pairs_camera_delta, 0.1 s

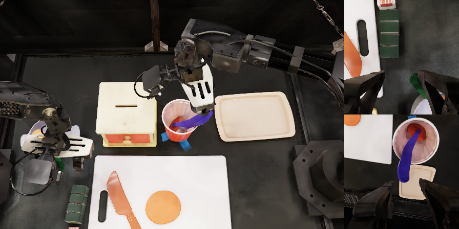R 68 -25 766, 12 54 83, -17 -81 56, 45. L -257 136 801, -5 72 69, -100 -8 2, 49. Camera 866, 2 -44 -90

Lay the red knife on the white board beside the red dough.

R: position x=-1 y=+1 z=+3 rotation rx=-0.3 ry=+0.5 rz=+0.1 grip=+1 | L: position x=+0 y=+0 z=+0 rotation rx=+0.0 ry=-0.1 rz=+0.0 grip=+1
